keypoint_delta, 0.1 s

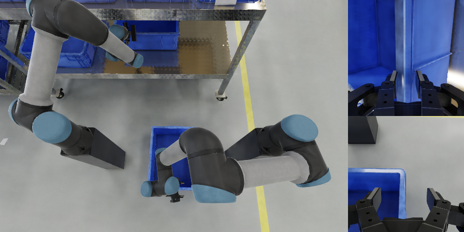R 52 1179 3, 65 76 -1, -1 0 -100, 62. L -308 912 985, 0 71 71, 0 71 -71, 24. Camera 685, 0 92 38, 100 0 0

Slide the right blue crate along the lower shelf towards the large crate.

R500500500500500496500500505 L403501489502484515502517481
